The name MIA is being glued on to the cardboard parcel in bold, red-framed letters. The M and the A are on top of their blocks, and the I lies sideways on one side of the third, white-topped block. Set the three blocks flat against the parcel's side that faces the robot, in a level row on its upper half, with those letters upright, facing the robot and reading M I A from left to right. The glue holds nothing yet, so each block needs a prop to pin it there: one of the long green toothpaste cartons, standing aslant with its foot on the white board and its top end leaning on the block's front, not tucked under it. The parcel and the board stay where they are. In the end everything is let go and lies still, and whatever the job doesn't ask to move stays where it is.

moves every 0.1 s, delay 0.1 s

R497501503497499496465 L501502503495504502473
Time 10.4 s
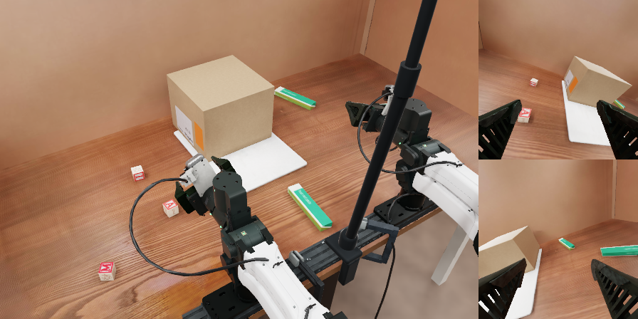C540 R588663501459504591587533537086 L475665436454507588582466546088

R495502507493497493465 L503503505489508504473
R492500511492496490484 L505503508484513507488
R490488513495495490500 L508493510485517510500
R488484516496493490500 L509491511485520511500
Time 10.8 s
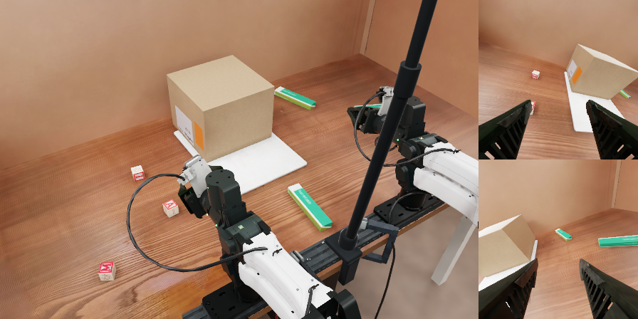C540 R587669504459520589589529535061 L475669437460522589585473545069

R488486519495493490500 L509492511485522512500
R486487522495492489500 L507493511485523512500
R484487524495491489500 L506492511486524513500
R484488528495490488500 L504493511487525513500
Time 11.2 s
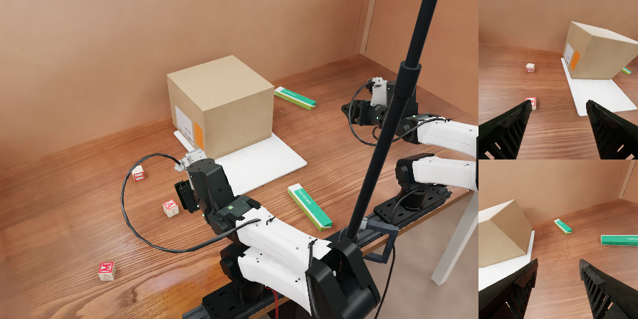C540 R584670510457537582590523537061 L475672438474539588593485533069

R484490531495490488500 L501493511488526513500
R484493533494489488500 L499494511489526513500
R483495535494489488500 L497494511491527514500
R482495538495488488500 L494495510492528514500
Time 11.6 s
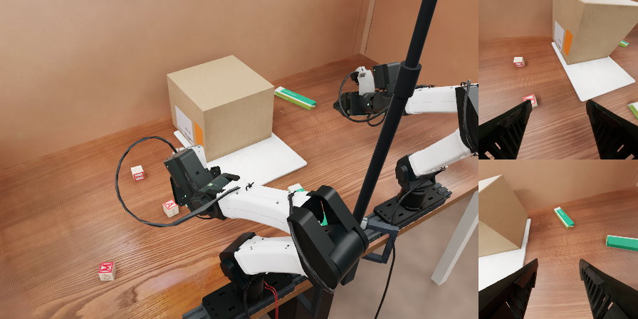C540 R580674520457555571590516541061 L475676440492555583599493514069

R482497541495488489500 L492497510493528514500
R488494529499491493500 L493491509498521513500
R488496530499491493500 L492492509499521512500
R486498534497490492500 L490495508497521510500
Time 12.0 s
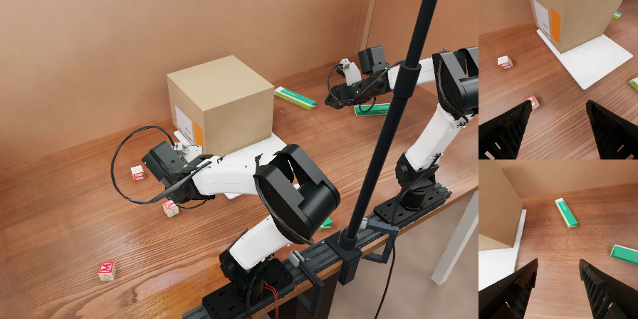C540 R576677529457566562587511548061 L473679441506565576600499493069

R487498532498491494500 L489496508499518509500
R488499533498491493500 L487497507499519510500
R487501535497490492500 L486499506498522509500
R488499532499492495500 L487498507499518508500
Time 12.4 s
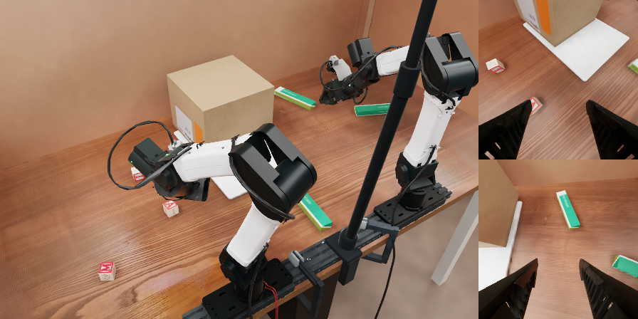C540 R572681540460576551583507555061 L470683442519572566596500473069

R488502532499491494500 L485499507500520509500
R487505533497490493500 L484502506498522508500
R485508541496489493500 L478506505496525509500
R485511540496489492500 L476509504496526510500
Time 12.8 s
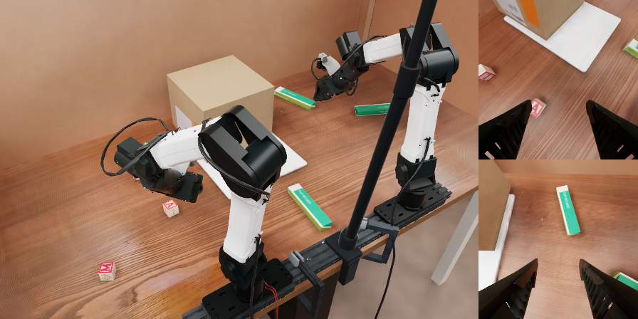C540 R570685549463583542580506560061 L468685443529577557590499456069

R486510539497489493500 L475510503496527510500
R486508537499489494500 L475511502496526510500
R489503527501491496500 L480508501499520509500
R490503523501492496500 L481507501500518508500
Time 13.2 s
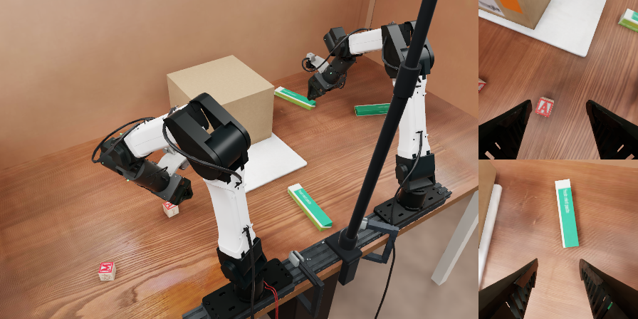C540 R567691559466588532574504567061 L462689443538582542575499434069

R491503522501493496500 L483506500499516506500
R492505523501494496500 L482507501498515505500
R495505517501496497500 L486505500499512504500
R496504515501496497500 L488503501500510504500
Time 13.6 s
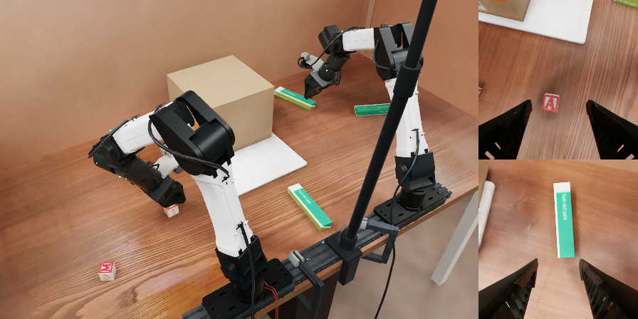C540 R566693564467590529571503570061 L459692443541585534567498425069

R496503514501496497500 L490502501501508503500
R495503514501496498500 L491502502501507502500
R496504513501497498500 L492502501500506502500
R496504512500497498500 L492502501500505502500
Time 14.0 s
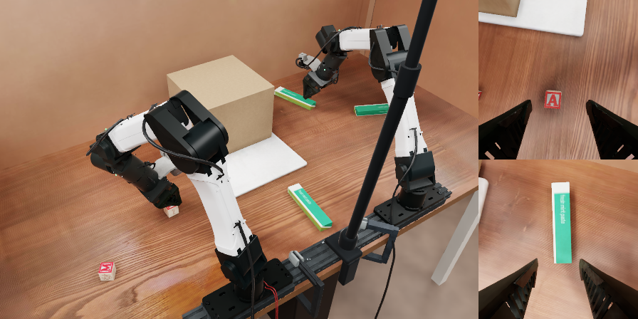C540 R565694567468591527569503572061 L457693443542586530561498421069

R496504512500497497500 L492502502500505502500
R496503511501497498500 L493501502501504501500
R496502509502498499500 L494501502501503500500
R497500506 L495500503
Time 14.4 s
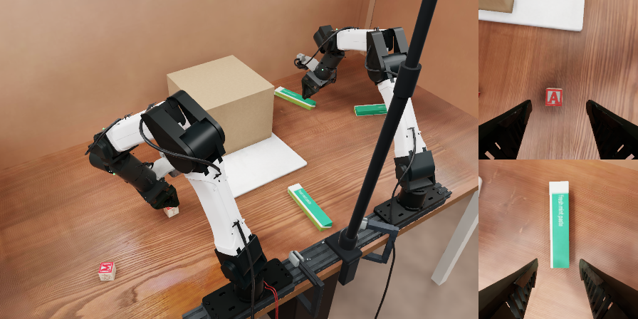C540 R565696568469592525568503573061 L457693442542586528559497419069

R497499505 L495499503
R497499505 L496499503
R497499505 L496499503
R497500504 L497499502
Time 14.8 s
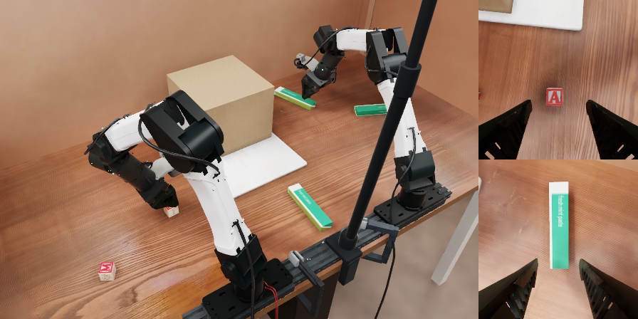C540 R565695569469591526568502574061 L456693443542586528558498418069

R498501502 L498499501
R498501501
R498500501
R498499500
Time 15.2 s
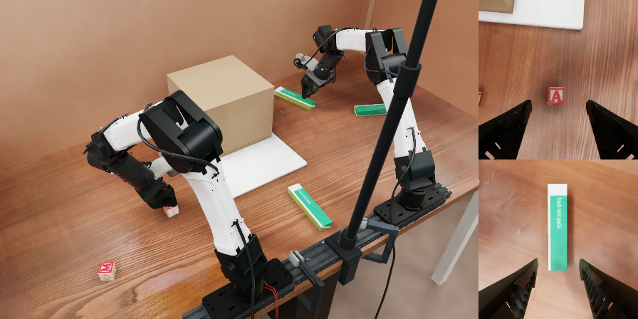C540 R564695570469591526567501574061 L455693443542586528557498418069

hold
hold
hold
hold
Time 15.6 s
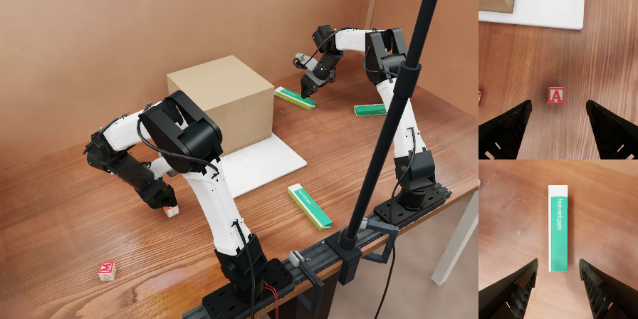C540 R564695570469591526567501574061 L455693443542586528558498418069

hold
L500508502
L500516504500501500500
L502522504
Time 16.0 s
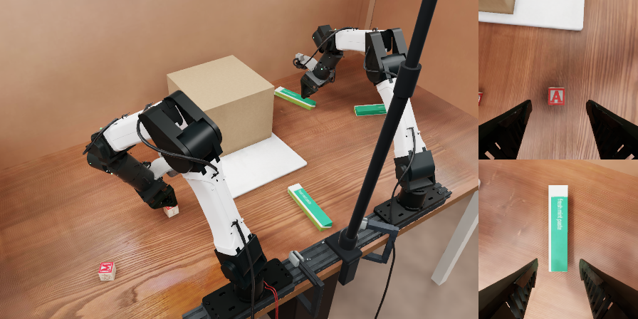C540 R564695570469591526567501574061 L455694444542586529558499418069

L505522503
L509520500
L509516499
L510514499
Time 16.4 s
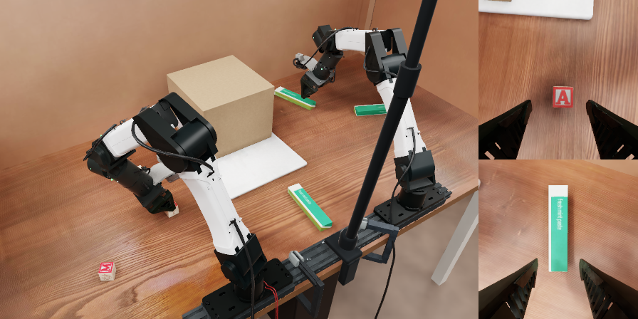C540 R564695570469591526567501574061 L454700445541586529558500418069

L510513499
L511514499
L511513499
L511513500
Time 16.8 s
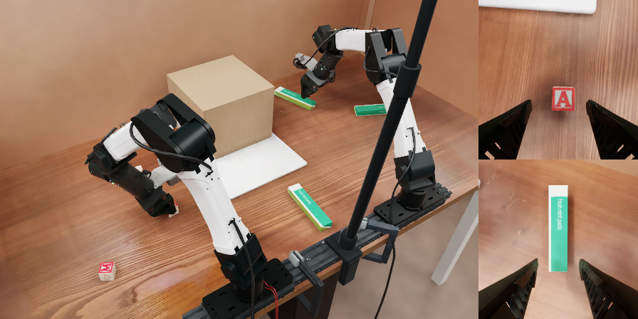C540 R564695570469591526567501574061 L454702445541586529558500418069

L512513500
L512512500
L512509499
L511507500
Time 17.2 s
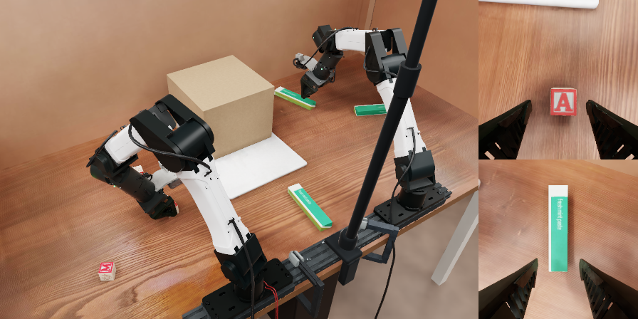C540 R564695570469591526567501574061 L454704445541586529557500418069

L510506500
L510506500
L510506499
L508504499
L504502500
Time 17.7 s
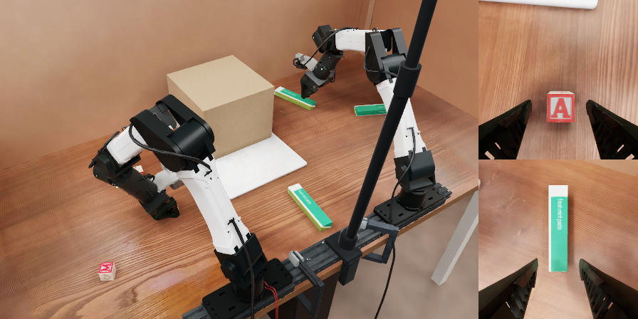C540 R564695570469591526567501574061 L456705445543586528557499418069

hold
hold
hold
hold
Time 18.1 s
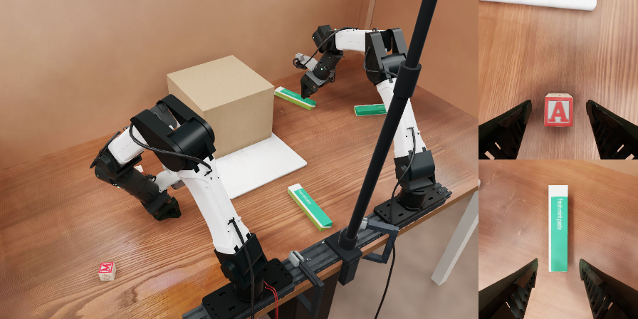C540 R564695570469591526567501574061 L456706445543586528557498418069

L500501499500500500460
L500501500500500500460
L500500500500500500460
L500500500500500500469
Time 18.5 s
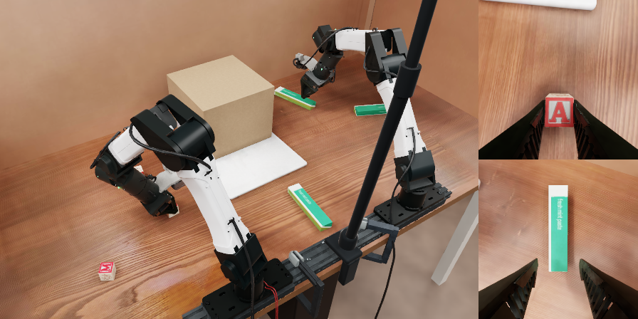C540 R564695570469591526567501574061 L457706445543586528557498418030

L500500500500501501471
L500500500500500501471
L500500500500500500471
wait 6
L501488501499497501490
L501476504499493501490
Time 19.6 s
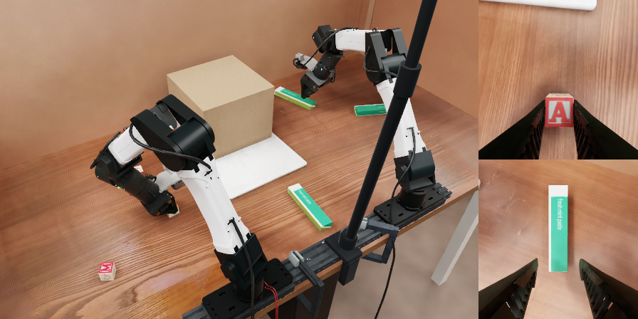C540 R564695570469591526567501574061 L457706445543586528558497419030

L502475509498486502490
L501475513498479504490
L501479515498474504490
L502482513497471502490
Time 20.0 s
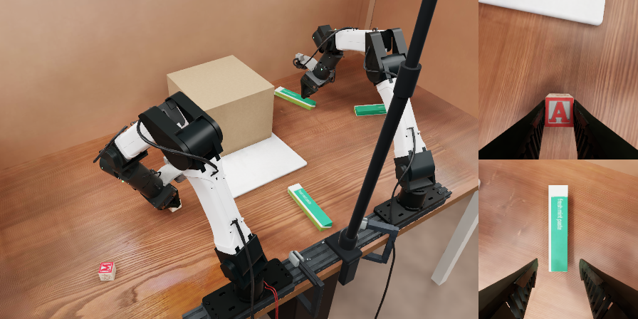C540 R564695570469591526567501574061 L458702448537587532569497428030

L502483512496470501490
L502484512496469501490
L501484512496469501490
L501486510497468501490
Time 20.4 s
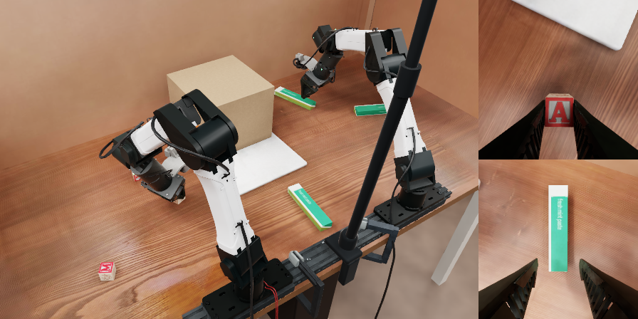C540 R564695570469591526567501574061 L461700453525589538588496452030

L500487510497468502490
L501487509497468502490
L500488509498468502490
L499488508499467502490
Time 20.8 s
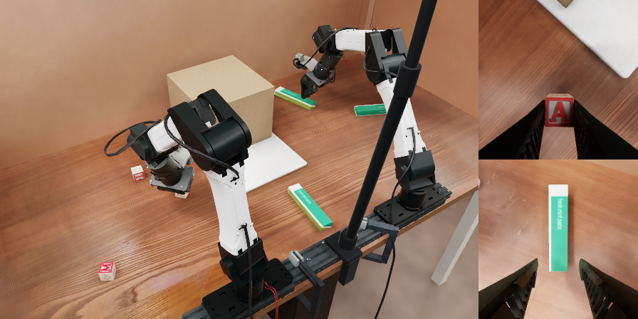C540 R564696570469591526567501574061 L464700457513591541598496478030

L499489507499467502490
L499489507499467502490
L498489507500467503490
L497489507501466504490
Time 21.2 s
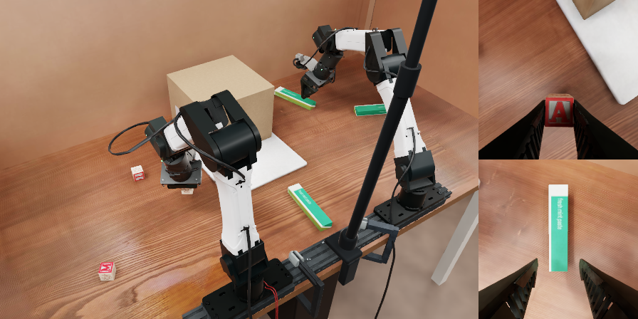C540 R564696570469591526567501574061 L467700460501592540600496506030

L497490506502466505490
L496490506502466505490
L495491504503466505490
L495490505504465506490
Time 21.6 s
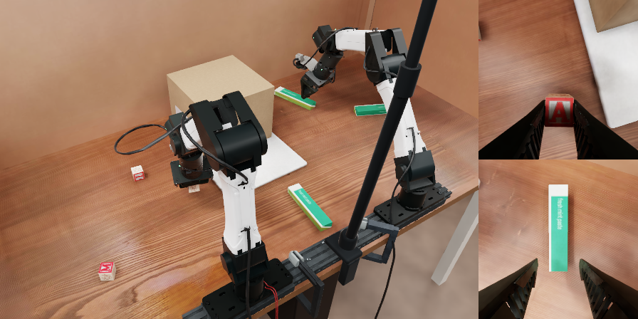C540 R564696570469591526567501574061 L470701462488592538594498534030

L495491503504465506490
L495491504505465506490
L493493503506466506490
L494496502505467506490
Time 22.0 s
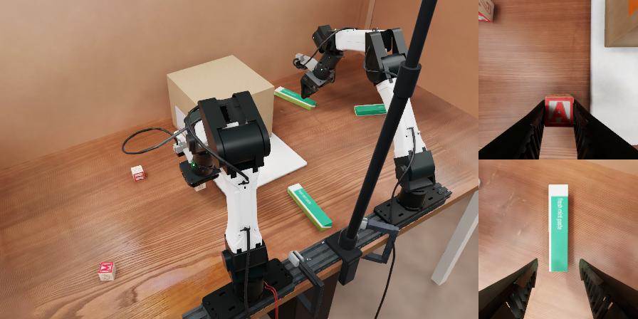C540 R564696570469591526567501574061 L473701464475590535581499559030

L493501500504472506490
L491505499503477506490
L489503499503483505490
L490504497501488505490
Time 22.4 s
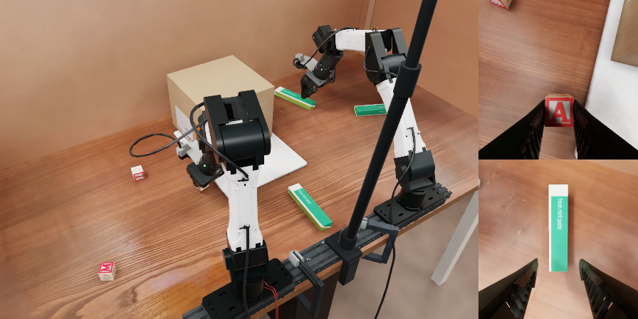C540 R564696570469591526567501574061 L474703465467589532568499573030

L491504497501492504490
L491505498500495504490
L492505497500496504490
L492504498500497504490
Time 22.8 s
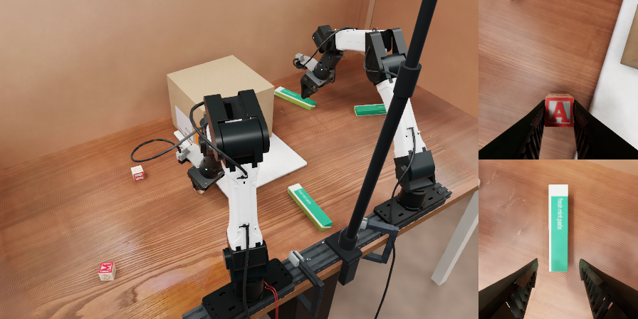C540 R564696570469591526567501574061 L474706465466588532566498575030

L492502497499497504490
L493502496498497504490
L493502496498498504490
L493502496498498503490
